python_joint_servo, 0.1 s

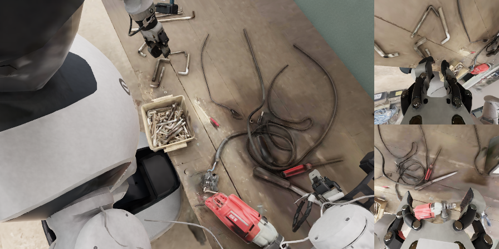R joints -46 -18 72 -114 -15 15 80, 460 -348 220, 55 14 -82, 26 -97 1, 120. L joints -75 -23 92 -134 -78 31 -11, 285 246 93, 18 -33 -93, 51 -78 37, 18. Camera 145 -233 775, 14 30 -94, 91 -42 0
right.servo_j([-0.807, -0.318, 1.252, -1.990, -0.266, 0.254, 1.391])
right.gripper.move(0.120)
left.servo_j([-1.304, -0.399, 1.606, -2.340, -1.357, 0.548, -0.191])
left.gripper.move(0.018)

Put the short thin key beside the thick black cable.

left.servo_j([-1.079, -0.492, 1.311, -2.369, -1.566, 0.608, -0.058])
